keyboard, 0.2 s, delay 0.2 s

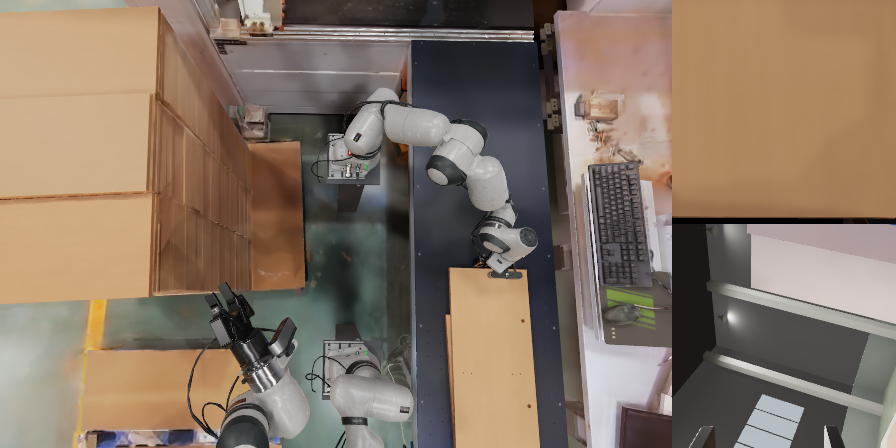R -253 760 -29, -48 -25 84, 8 94 32, 60. L 642 1509 51, -2 97 -25, -100 -2 3, 84. Camera 1513, 0 99 15, 100 0 0

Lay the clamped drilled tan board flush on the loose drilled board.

R> a5 f2 s2 L> r1 s1 x1
